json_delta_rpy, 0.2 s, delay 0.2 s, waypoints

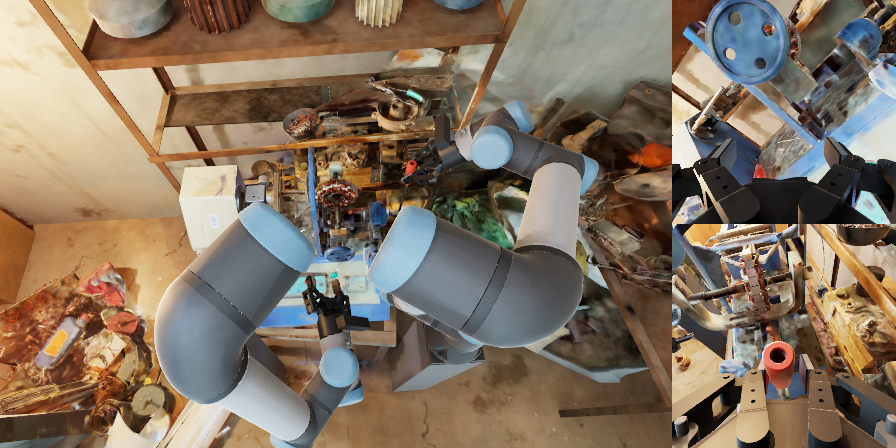R 374 -217 225, 7 69 -72, 97 -21 -11, 30. L 147 23 85, 99 15 -6, 6 -68 -73, 85. Camera -200 -5 1027, 48 -1 -88, -6 -100 -1

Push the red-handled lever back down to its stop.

{"right": {"position": {"x": 8.9, "y": 1.2, "z": 0.3}, "rotation": {"roll": 0.3, "pitch": 1.9, "yaw": -3.9}}, "left": {"position": {"x": 0.0, "y": 7.0, "z": -9.9}, "rotation": {"roll": 1.7, "pitch": 0.8, "yaw": 0.5}, "grip": 0.53}}
